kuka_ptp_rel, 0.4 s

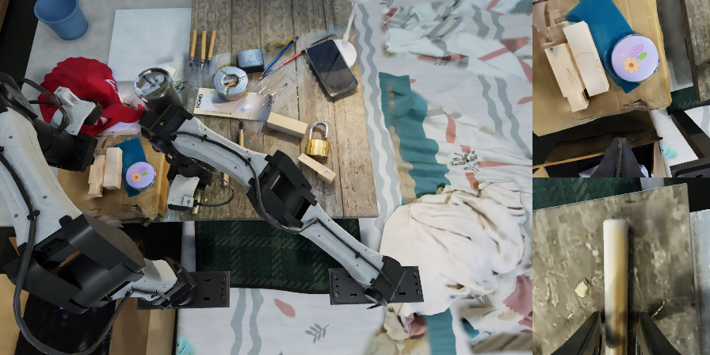R joints 55 154 144 -88 -13 -116, 238 195 18, -26 2 -96, 16 99 -2, 23. L joints 36 91 91 -85 7 51, 249 376 205, 15 -6 -99, -26 -96 1, 0. Camera -14 23 824, 33 0 -95, -2 -100 -1

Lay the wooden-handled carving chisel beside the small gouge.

R: PTP_REL {A1 0.05, A2 -0.01, A3 0.78, A4 -0.14, A5 0.14, A6 0.10}
R: GRIP(22.4)
